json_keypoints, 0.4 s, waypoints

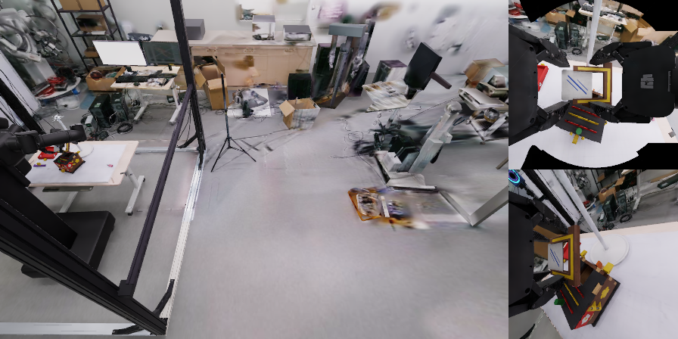R 416 -9 202, 42 50 -76, -85 -8 -52, 98. L 408 54 204, 53 -27 -81, -85 -10 -52, 87. Camera -1253 -1711 1713, 67 -1 -74, -2 -100 0
{"right": {"points": [365.6, -70.0, 293.0, 465.5, -4.7, 232.9, 365.6, -14.2, 171.5]}, "left": {"points": [345.1, 85.7, 300.8, 363.0, 48.0, 176.1, 454.0, 59.0, 232.1]}}

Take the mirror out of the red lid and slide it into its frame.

{"right": {"points": [365.6, -70.0, 293.0, 448.2, -6.3, 222.3, 382.9, -12.6, 182.2]}, "left": {"points": [342.4, 112.6, 301.7, 376.9, 77.4, 187.0, 435.3, 85.0, 223.0]}}
